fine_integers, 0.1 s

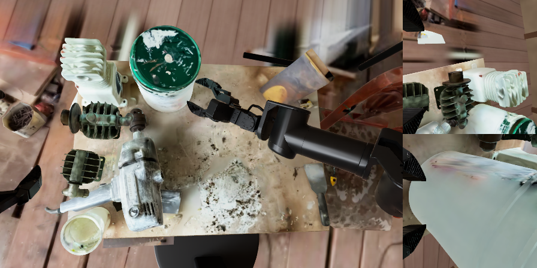R 563 123 54, 54 63 -56, 84 -35 42, 65. L 330 535 255, 65 -14 -75, -21 -98 0, 105. Camera 288 199 859, 17 -12 -98, -1 -99 12
56301,12337,5353,-20248,-16967,-13919,6460,32957,53481,25472,28478,-3019,10882,10520

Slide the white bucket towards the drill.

56229,14343,5693,-20084,-16918,-13934,6266,32962,53455,25452,28481,-3020,10882,10520
